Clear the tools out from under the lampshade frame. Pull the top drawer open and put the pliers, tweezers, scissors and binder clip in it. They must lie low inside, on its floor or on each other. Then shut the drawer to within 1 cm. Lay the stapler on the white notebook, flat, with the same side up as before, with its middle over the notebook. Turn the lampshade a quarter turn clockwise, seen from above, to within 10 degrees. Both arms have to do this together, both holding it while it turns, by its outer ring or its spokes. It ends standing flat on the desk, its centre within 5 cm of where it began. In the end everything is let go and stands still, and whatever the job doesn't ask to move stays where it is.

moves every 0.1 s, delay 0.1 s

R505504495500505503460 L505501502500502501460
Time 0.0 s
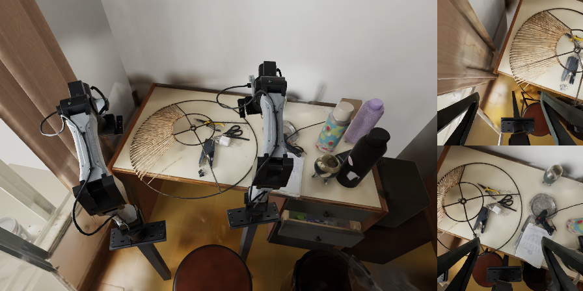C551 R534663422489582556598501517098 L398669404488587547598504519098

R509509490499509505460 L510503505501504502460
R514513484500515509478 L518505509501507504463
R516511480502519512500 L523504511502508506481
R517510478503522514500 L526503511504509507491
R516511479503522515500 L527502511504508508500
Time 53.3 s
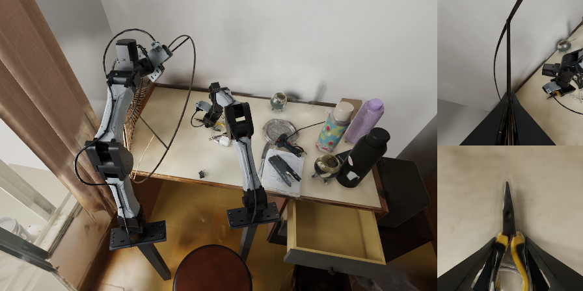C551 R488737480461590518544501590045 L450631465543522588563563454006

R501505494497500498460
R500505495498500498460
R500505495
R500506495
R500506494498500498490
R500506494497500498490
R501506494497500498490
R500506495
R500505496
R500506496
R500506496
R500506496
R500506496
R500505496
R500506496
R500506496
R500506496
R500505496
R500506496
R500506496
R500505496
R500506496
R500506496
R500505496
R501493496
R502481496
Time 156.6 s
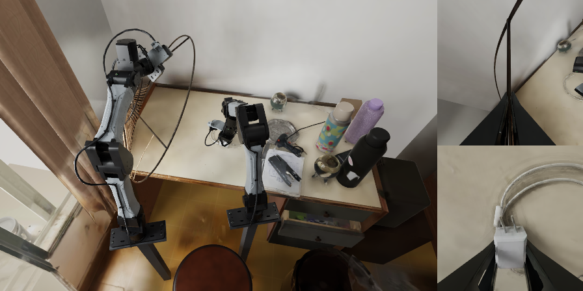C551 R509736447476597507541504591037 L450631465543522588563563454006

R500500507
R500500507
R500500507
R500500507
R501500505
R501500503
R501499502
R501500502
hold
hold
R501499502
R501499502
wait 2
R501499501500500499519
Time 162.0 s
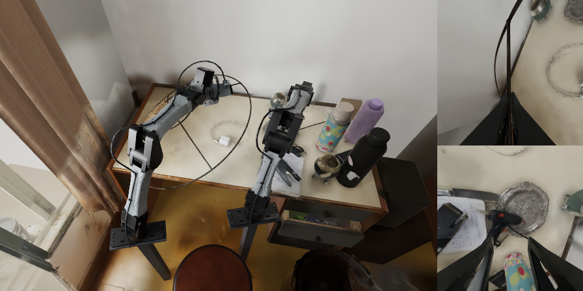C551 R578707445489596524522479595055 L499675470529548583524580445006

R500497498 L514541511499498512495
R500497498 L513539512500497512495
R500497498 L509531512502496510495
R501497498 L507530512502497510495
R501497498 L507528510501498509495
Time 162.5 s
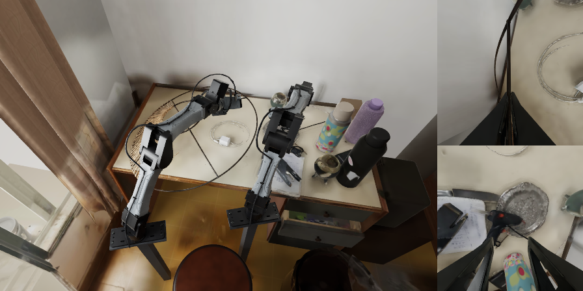C551 R578707445489596524522479595055 L507692471522554581512581443006

R501497498 L505525510501498508495
R501497498 L504523509501498507495
R501497498 L503519508501498507495
R500497499 L501517508500498506495
R499497500 L501514507500499505495
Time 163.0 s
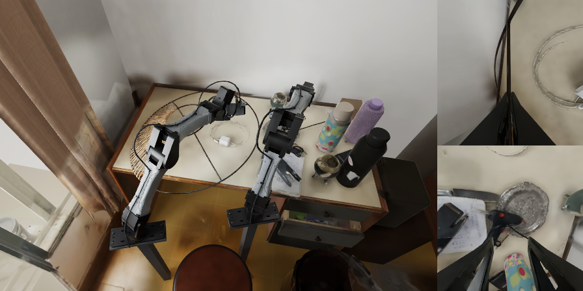C551 R578707445487596525523478595055 L510701472517556581506582443006

R499498501 L500513506500499505495
R500498500 L500513505500499505495
L501514505500499505495
L500514505500499505495
R500498500 L499513505500499505495
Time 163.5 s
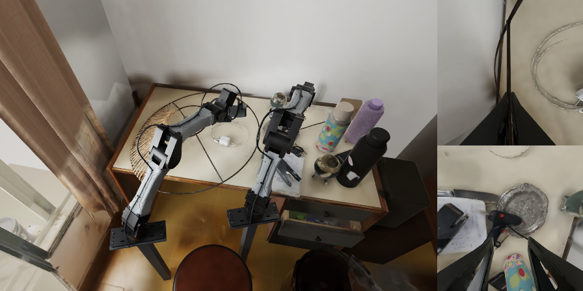C551 R578707445486596525522478595055 L511704472515557581504582442006

L498510505500499504495
L498507505501499503495
L498505506501499503495
L497505505501499503495
L498504505
L497504505
L497505505
L497505505
L497505505
L498505505
L497505505
L497505505
L497505505
L497505505
L497505505
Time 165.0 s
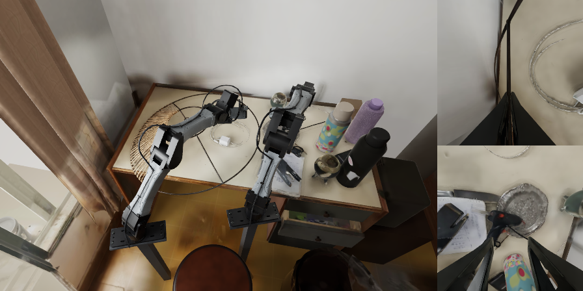C551 R578707445486596525522478595055 L512706472515557581503581442006

L498504505
L498503504
L498500502
L498498502
L498498502
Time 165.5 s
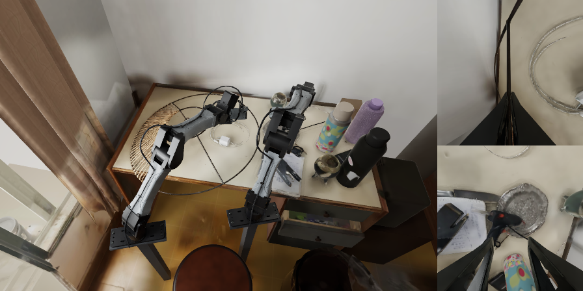C551 R578707445486596525522478595055 L512708473513557581502582442006

L498498502
L498498502
L498498502
L498498501
L498497501
L498498501
L501508503500501503495
L503518504499501505495
L504529506499502507495
L505535507498504509495
L506534505498504508495
L507527504499504507495
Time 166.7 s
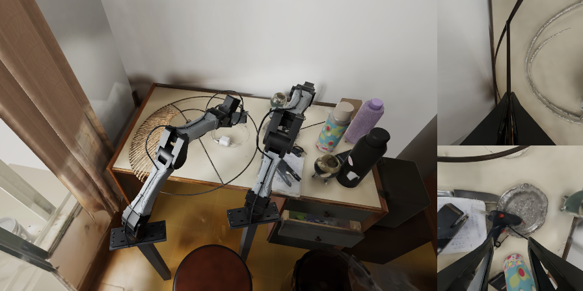C551 R578707445486596525522478595055 L512718476509559581496581441006

L507520501499504506495
L507512500500504504495
L507510499500504503495
L507510498499504503495
L507511497499504504495
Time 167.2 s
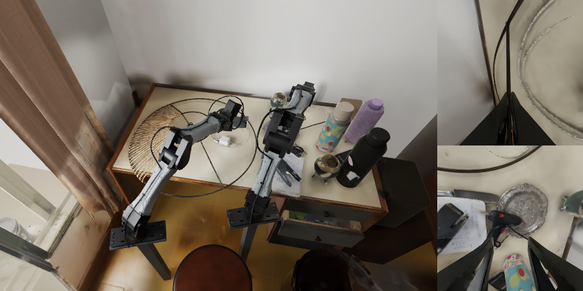C551 R578707445486596525522478595055 L512725477506559580492580441006

L507511498499504504495
L507511497499504504495
L507511497499504504495
L507511497499504504495
L507509497499504503495
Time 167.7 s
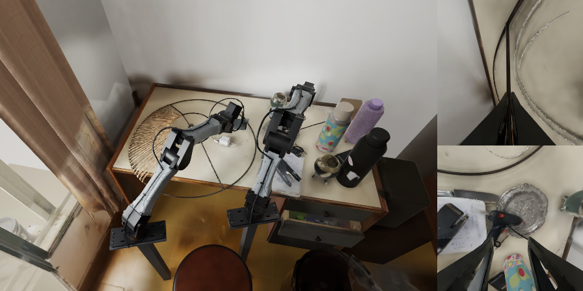C551 R578707445486596525522478595055 L512729478504560580489580441006

L506505496499504502495
L506504496499504502495
L506505496499504502495
L506504496499504502495
L506504496499504502495
L506504496499504502495
L506504496499504502495
L506505496499504502495
L506504496499504502495
L506504496499504502495
L505504496499503502495
L505504496499503502495
L505504496499503502495
L506504496499503502495
L506504496499504502495
L505504497499503502495
L505504497499503502495
L505504497499503502495
L505504497499503502495
L505504497499503502495
L505504497499503502495
L505504497499503502495
L505504497499503502495
L504504497499503502495
L504503497499503502495
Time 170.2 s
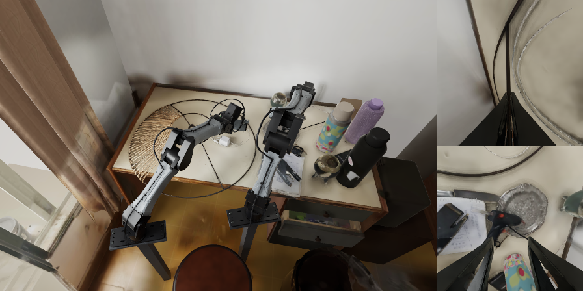C551 R578707445486596525522478595055 L513730478504560580488580441006

L503504497
L502503497
L502503497
L501504498
R500500500500500500495 L501504498499501501540
R500500500500500500495 L501504498499501501540
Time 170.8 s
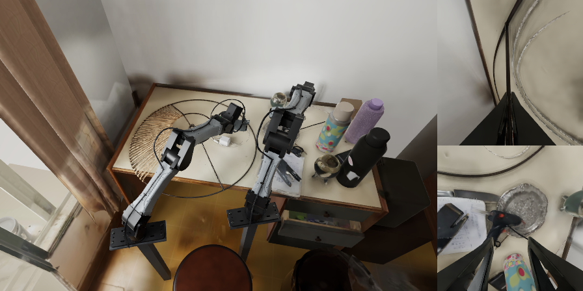C551 R578707445486596525522478595054 L513730477505560580485580442013

R500500500500500500492 L500504498499499498525
R500500500500500500492 L496503501499496496500
R500500500500500499492 L492503502499494495500
R500500500500500500495 L492503503499493495500
L491503503499493495500
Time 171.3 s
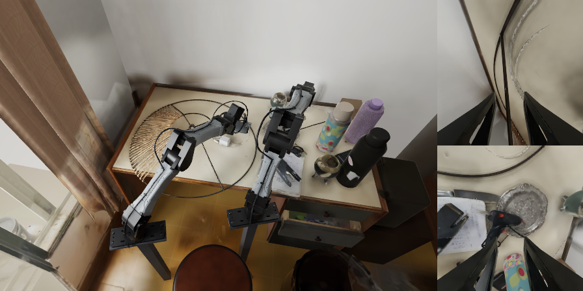C551 R578707445486596526522478595041 L516730476508560579479579442045

L491503503499493495500
L491504502499493495500
L491504502499493495500
L491505502499493496500
L490505502499493496500
L490494492499493495500
L491484482499493495500
L489474471498490493500
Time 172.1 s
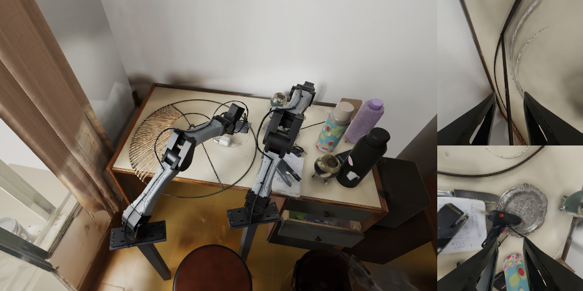C551 R578706445486596526522478595040 L516731475507561579477578442045

L489455468499487488500
L486448471500484486500
L482454475500479482500
L478467476497474480500
L476478477495470478500
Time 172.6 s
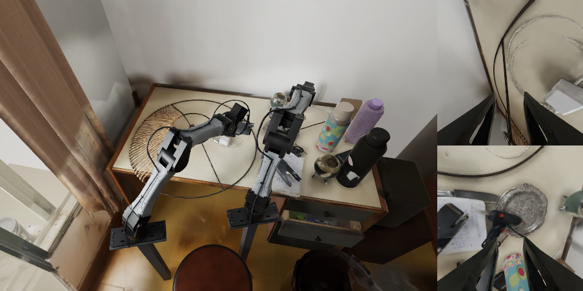C551 R578706445486596526522478595040 L516721463507565576484576436046

L477481479496469477500
R496501502500498500500 L479478481498467476500
R492501504500497500500 L479475482499467476500
R485501507500495500500 L479473483499466476500
R479501510500493501500 L480472484500466475500
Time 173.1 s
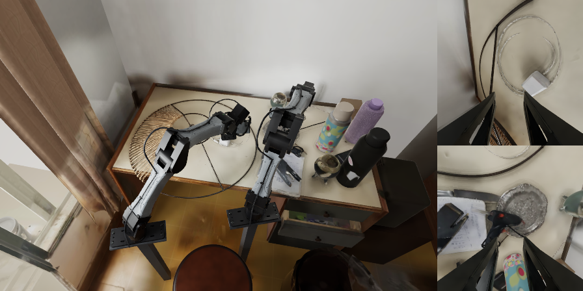C551 R578706445486596526521478595040 L511721454498573568513568427046

R472502513500491501500 L482469485501466475500
R470502515500491502500 L484467485502466475500
R468504516500490502500 L485467485502466475500
R468506516500490502500 L487468485502466475500
R467509516499490503500 L487468485501466475500
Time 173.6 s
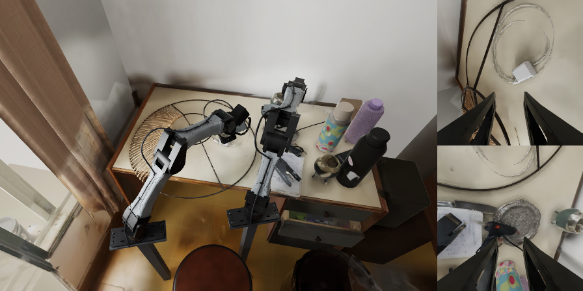C551 R569705450483595526511476596040 L506718446490579561544558432046

R467511515498490503500 L487469484501466475500
R467512516498490503500 L487469484502465476500
R466515515497490503500 L487470483501465477500
R466515515497490503500 L487471484501465477500
R466515515497490503500 L487472484502465478500
